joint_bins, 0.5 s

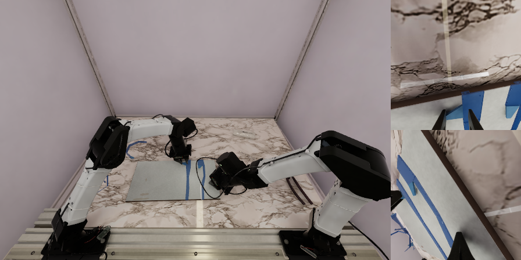R joints 56 99 42 5 0 96, 224 -72 22, 36 52 -78, -52 -58 -62, 0. L joints -44 135 111 -60 8 -43, 334 54 25, -1 -18 -98, -2 -98 18, 25. Camera -160 7 647, 77 -1 -64, 0 -100 2

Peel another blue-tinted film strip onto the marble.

128 128 128 128 128 128 0 128 128 124 128 127 127 41
